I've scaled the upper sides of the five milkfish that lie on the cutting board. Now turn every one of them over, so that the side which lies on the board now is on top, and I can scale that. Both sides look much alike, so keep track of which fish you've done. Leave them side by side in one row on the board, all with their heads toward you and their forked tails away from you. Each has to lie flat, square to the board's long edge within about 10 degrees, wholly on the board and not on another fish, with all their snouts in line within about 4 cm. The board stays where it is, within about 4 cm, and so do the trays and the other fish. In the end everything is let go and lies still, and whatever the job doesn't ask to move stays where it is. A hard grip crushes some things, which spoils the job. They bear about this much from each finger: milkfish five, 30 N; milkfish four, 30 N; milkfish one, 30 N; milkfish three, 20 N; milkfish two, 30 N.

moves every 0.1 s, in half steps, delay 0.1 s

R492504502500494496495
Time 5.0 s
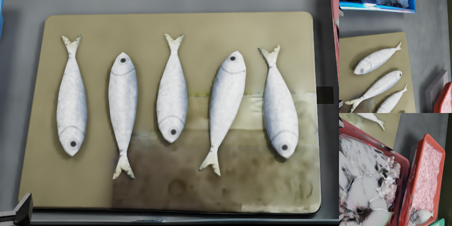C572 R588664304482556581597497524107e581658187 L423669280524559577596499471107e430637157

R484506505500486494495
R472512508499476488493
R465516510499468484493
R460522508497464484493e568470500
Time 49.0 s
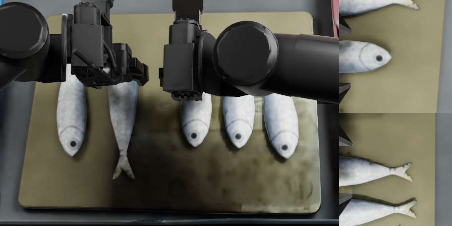C572 R496689326500598522600501496068e573613283 L462693329502599510600498504073e403617270

R502488504 L498504500
R500490500 L498504498
R500490500 L496504500500500504500
R500494502 L496504500
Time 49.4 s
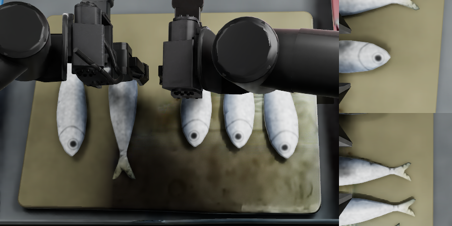C572 R496687326501597522600500497068e573610284 L461694329500599510600499503073e403617270

hold
Re498486504
Re498486504
hold
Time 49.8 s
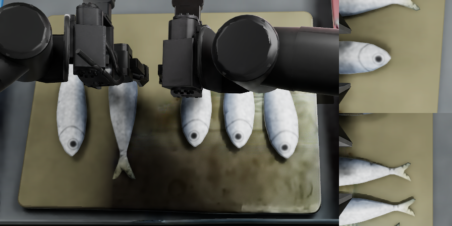C572 R496686326501597523600500496068e573609284 L461694329500599510600500503073e403617270

hold
hold
hold
hold
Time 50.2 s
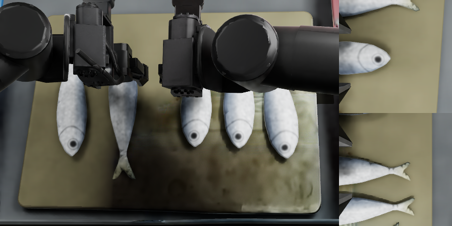C572 R496686326501597523600500496068e573608284 L461694329500599510600500503073e404617270

hold
hold
R500498500498500502507 L500510500
R500496500498502504507 L500522500
R502492502498504504505 L502530498
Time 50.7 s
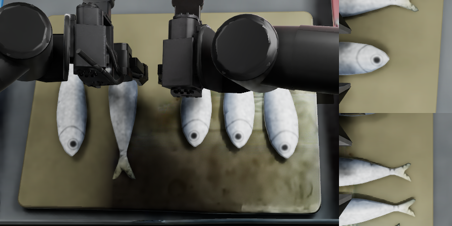C572 R496686326500598522600501496074e573608284 L461695330499599511600500503073e404618270

R500492502496504506500 L502534496
R500494500498502506500 L502524496
R500492502496504508500 L502524494
R498488500495506512500e516490499 L502526496
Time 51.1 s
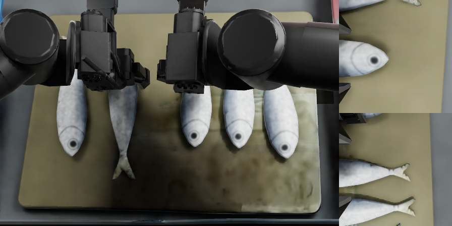C572 R496684326496598520600506494075e575608284 L461700330499599511600500503073e405619271

R500486502495508514500e518492499 L502524494
R502484504497508512500 L502518496
R500484502495508512500 L502510498498500500494
R498486500493508512500 L500506496498500500494
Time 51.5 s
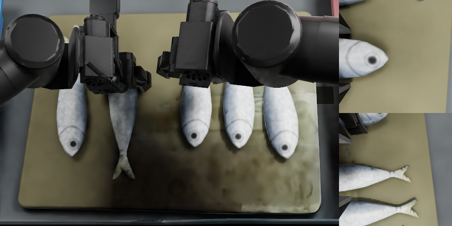C572 R495681327487598517598515488075e579607284 L461704329499599511600501504072e406620271

R498488502495508514500 L502502496500500498489
R498486502495506514500 L500502496500500498489
R500486500493506514500 L500502498500500500489
R500486500495508514500e519520489 L500500498500500500489
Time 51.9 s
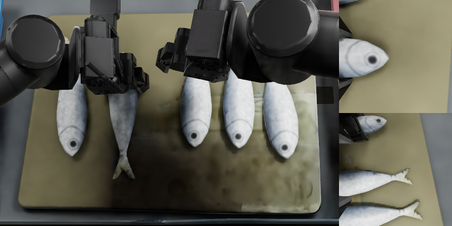C572 R494678327478597514596524483075e582608282 L461704329499599511600500504058e406620271

R500488500495508512500e517526487 L502500498500500500489
R498490498493508512500 L502500498500500498489
R498488500493506514500 L502500498498500498489
R500488502495508514500 L502500498498500500489
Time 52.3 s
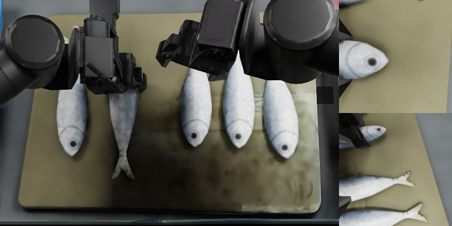C572 R494675327470595512592532477075e585611280 L461703329500599510600500504053e406620270

R500488500495508512500 L502488498500500500494
R498490498495506512500e511526487 L502476498500500500494
R500492500496504508500e507528488 L496474502500500500494
R500498498494504506500 L495470510502500500504
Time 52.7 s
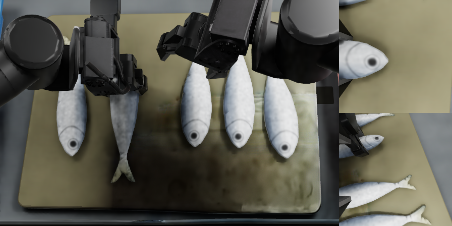C572 R494673328464593511588538472075e588613279 L462701328500600509600500503053e405620270

R500496500496504506500 L496466508
R502496502496504506500 L498462508
R502496500496504506500 L496462508
R500498500498502506500e503524490 L496468508
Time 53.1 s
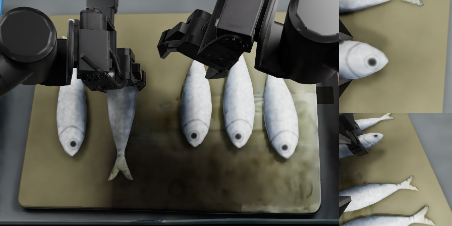C572 R493671328460591510586541469075e588615278 L462696328500600509600500503053e404618270

R502498500498502506500e503528488 L498468508506502500500
R500498498494504508500 L500466506508504500500
R500494500496504506500 L498462508508504498500
R500494500496504506500 L498464508508504498500
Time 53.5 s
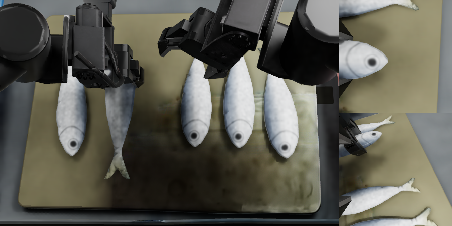C572 R493670328456590509583544467075e589618276 L462690328501599512600499500053e401616269

R500492500495506510500 L504464508518514495500
R502492502495508512500e507528484 L510464507526522492500
R502496502496504508500e503528486 L504476504518514495500
R498496498496504508500 L506480502518514495500
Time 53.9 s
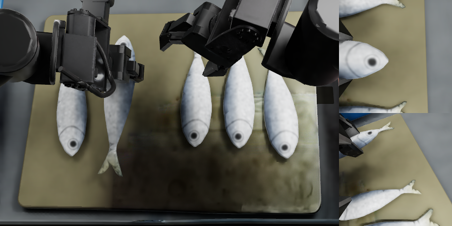C572 R493668328451587509579549463075e590621274 L464685329507597524599496489053e397614266

R498492500495506510500 L510474501524520493500
R500494500496504508500 L506478502516514495500
R502494502496506508500e501524486 L504478502518514495500
R500490500495506512500e501530482 L510472503526520492500
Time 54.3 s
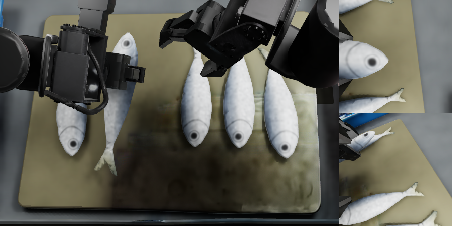C572 R493666329446584509575552459075e591623273 L466681329515592536597494476053e393613262

R498496498495504510500 L504478502518514495500
R498496498496504508500 L506478502518514495500
R500492500495506510500 L508472504524520493500
R502494500496504508500 L504480500516514495500
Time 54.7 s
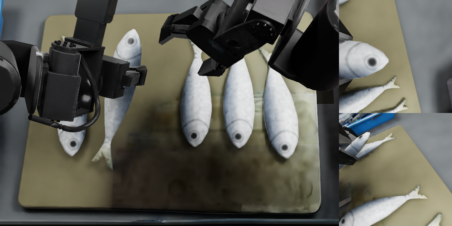C572 R492664328440580508569556455075e591627270 L468677329525585547592494462053e389612257

R502496502496506508500e497528484 L504480502518514495500
R500492500495506512500e493534480 L512472503526522492500
R496496496495504510500 L504480502518514495500
R498494500496504508500 L504480502518514495500
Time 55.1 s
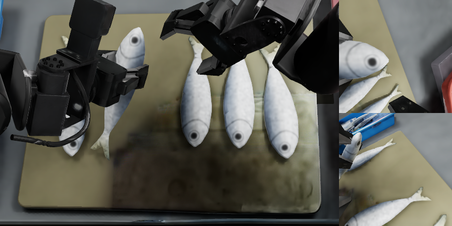C572 R492663329436576508564559451075e591631268 L470673328534577554587496451053e385611252

R496490500495506512500 L508474504526520492500
R498490500495508514500e495528480 L510472499528524492500
R502494502495508512500e493534478 L512476497528524492500
R498492498493506514500 L510474499527524490500
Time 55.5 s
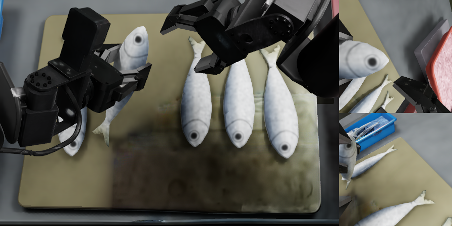C572 R491661329430571509557563447075e591634265 L474668329549563561577503436053e382610247

R498490500493506514500 L508476498527524490500
R498490502495508514500 L508478498528524492500
R500492502495508512500e489532477 L510478497528524492500
R502494500493506512500e482536475 L508478502528522492500e495514480
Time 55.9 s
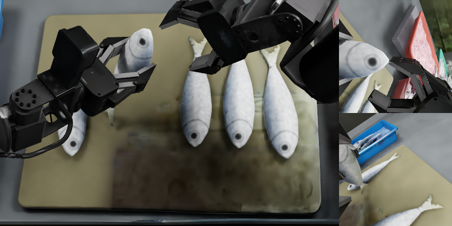C572 R491658330425565511548566442075e590638262 L477662328565546561563512423053e380610241

R496492498493506516500 L506480502528522492500e499518484
R500492502493508514500 L506480502527522490500
R500492500493508512500 L506480504529524490500
R498490500495508512500e481530477 L508480504529524490500
